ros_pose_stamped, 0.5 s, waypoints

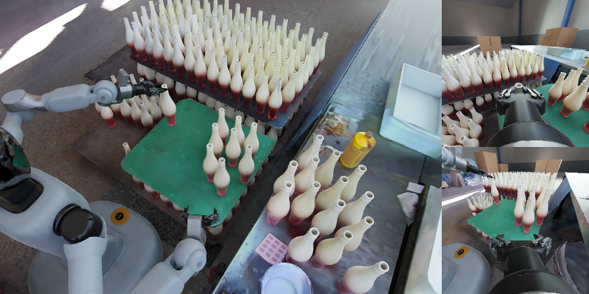R 296 -445 199, 74 31 -59, 38 -93 -1, 102. L 734 -17 306, 80 -43 -41, -47 -88 0, 27. Camera -108 -730 1271, 53 26 -81, 43 -90 0
right_pose: {position: {x: 0.2957, y: -0.4452, z: 0.1987}, orientation: {x: -0.876, y: -0.170, z: -0.441, w: 0.093}}
right_gripper: {position: 0.1018}
left_pose: {position: {x: 0.7337, y: -0.0171, z: 0.3058}, orientation: {x: 0.816, y: -0.203, z: 0.525, w: 0.130}}
left_gripper: {position: 0.0272}

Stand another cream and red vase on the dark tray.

left_pose: {position: {x: 0.7345, y: 0.1889, z: 0.2824}, orientation: {x: 0.836, y: -0.104, z: 0.535, w: 0.068}}
left_gripper: {position: 0.0000}
